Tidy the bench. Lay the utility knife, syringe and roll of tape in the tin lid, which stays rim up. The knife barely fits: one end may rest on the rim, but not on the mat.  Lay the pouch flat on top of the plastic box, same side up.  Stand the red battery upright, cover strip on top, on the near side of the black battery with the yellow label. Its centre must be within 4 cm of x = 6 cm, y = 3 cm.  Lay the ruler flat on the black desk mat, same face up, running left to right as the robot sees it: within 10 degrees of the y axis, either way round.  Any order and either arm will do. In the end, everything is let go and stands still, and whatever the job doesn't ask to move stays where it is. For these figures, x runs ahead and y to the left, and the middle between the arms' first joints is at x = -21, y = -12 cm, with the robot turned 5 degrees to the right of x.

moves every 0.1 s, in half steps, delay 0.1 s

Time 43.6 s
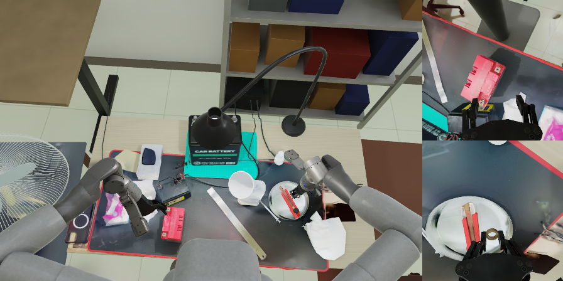C564 R590807340500600500590500544023e620693283 L459779310536590476412524460069e385695267

R498512499
R499506497500498500514
R500502500500498500508
R500500500500500500506
hold
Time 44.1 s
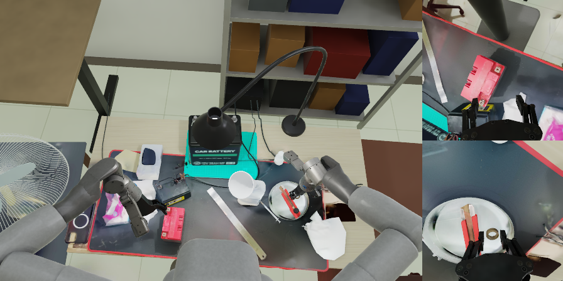C564 R589809340500600500590500545031e620694283 L459779310536590476412524460069e385695267

hold
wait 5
R496472492
R492444485501502503500
R477456467504504506495
R466484449504508506495
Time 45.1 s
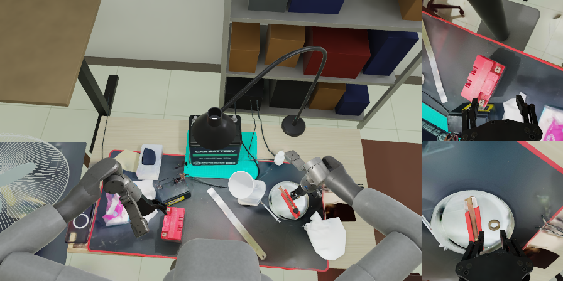C564 R589803337499600501590500543030e622692280 L459779310536590476412524460069e385695267

R461500433504508506500
R476500457503504503500
R474500456501504504492
R469498448504508506492
R463500431504508508494e528522452
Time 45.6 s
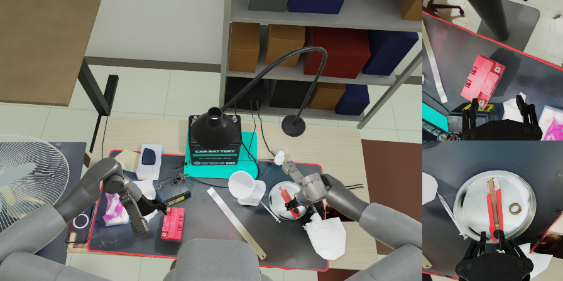C564 R581802325496600505593502537022e628691272 L459779310536590476412524460069e385695267

R475500454503504505500e520522464
R475506460501504504500
R476508463503506503500
R476508458501506504500
R481508462
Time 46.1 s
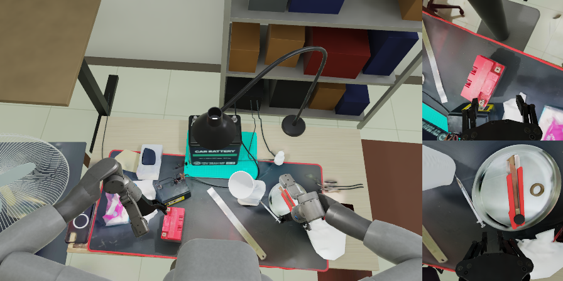C564 R575802314493599508595504532019e632695264 L459779310536590476412524460069e385695267

R488504477501502503500e508518482
R494512485e506520487
R496516492
R496518492
R496516494
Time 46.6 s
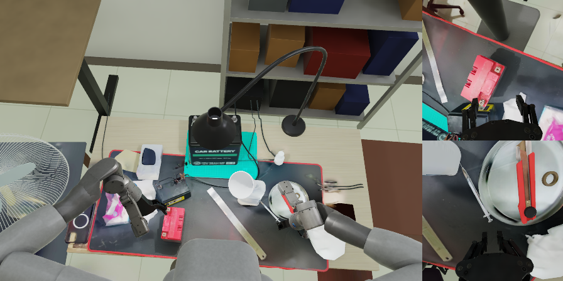C564 R573805310492599509595505530019e633698262 L459779310536590476412524460070e385695267

R497516495
R497516495
R497514495
R497510495
R499504497
